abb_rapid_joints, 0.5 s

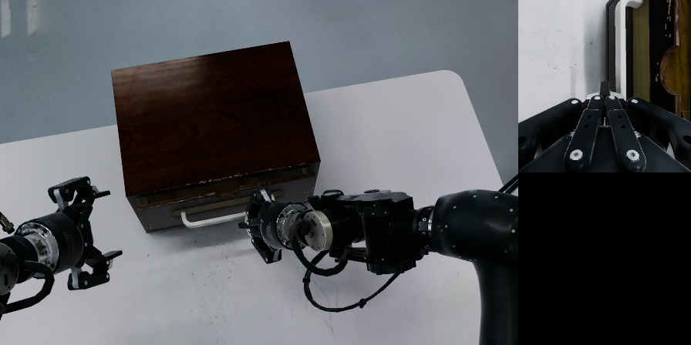R joints 99 -11 -35 81 76 -15 -3, 434 -7 137, 38 42 -82, 91 -1 42, 0. L joints -133 50 54 -95 -68 1 33, 422 196 308, 41 -44 -80, 89 -1 46, 87. Camera 98 40 1155, 39 -8 -92, -20 -98 0
T_ROB_R: MoveAbsJ [99.2,-10.6,-35.4,81.1,75.8,-14.7,-3.5], vmax, fine, tool0;
T_ROB_R: g_MoveTo 0.0;
T_ROB_L: MoveAbsJ [-132.6,49.7,54.5,-95.4,-67.7,1.1,33.4], vmax, fine, tool0;
T_ROB_L: g_MoveTo 86.6;

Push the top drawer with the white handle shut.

T_ROB_R: MoveAbsJ [96.7,-9.1,-33.8,71.8,72.6,-13.8,-10.3], vmax, fine, tool0;
T_ROB_L: g_MoveTo 87.3;
